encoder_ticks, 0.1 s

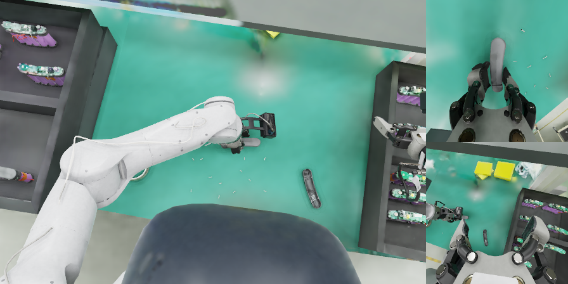R joints -66 16 63 -124 13 13 18, 458 -345 368, 77 22 -59, 25 -97 -4, 121. L joints 28 -83 -6 -58 40 -23 -54, 424 -25 38, 5 -26 -96, -98 -22 1, 25. Camera 183 18 1068, 22 3 -98, 16 -99 0
1295,2235,2768,632,2193,2191,2252,121,2364,1106,1980,1384,2499,1790,1436,25

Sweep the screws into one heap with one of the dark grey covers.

1295,2235,2768,632,2193,2191,2252,121,2362,1029,1995,1466,2518,1777,1456,0
